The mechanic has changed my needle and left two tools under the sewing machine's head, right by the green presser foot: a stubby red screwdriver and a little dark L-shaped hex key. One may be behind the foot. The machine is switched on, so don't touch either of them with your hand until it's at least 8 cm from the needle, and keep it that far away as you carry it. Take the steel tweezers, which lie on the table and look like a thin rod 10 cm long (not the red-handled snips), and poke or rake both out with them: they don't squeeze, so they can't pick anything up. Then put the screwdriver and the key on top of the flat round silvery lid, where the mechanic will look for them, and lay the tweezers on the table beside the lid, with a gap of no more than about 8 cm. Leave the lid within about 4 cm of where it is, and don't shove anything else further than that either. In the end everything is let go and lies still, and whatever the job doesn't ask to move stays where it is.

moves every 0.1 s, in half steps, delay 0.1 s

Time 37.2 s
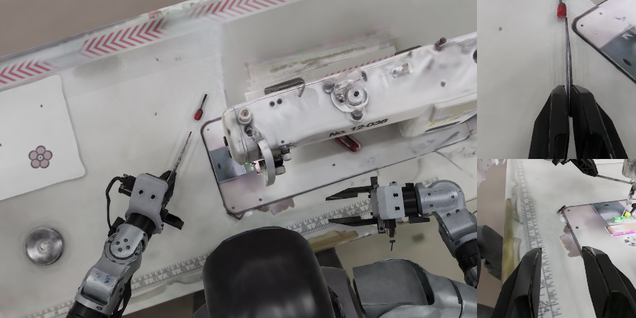C580 R536708264404526491491500600030e590675228 L469718281535554577592497461004e437681204

L469500481
L469498481
L469498481503500502496
L469498481
L468498480
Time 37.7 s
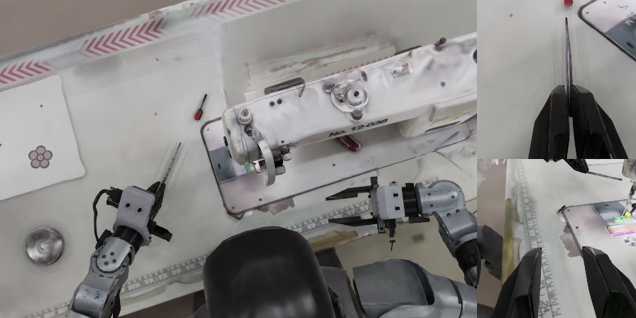C580 R536708264404526491491500600030e590675228 L464718276535553577592497460004e437676198

L473500483
L471500482
L472500481
L467502477
L469500478e511496476
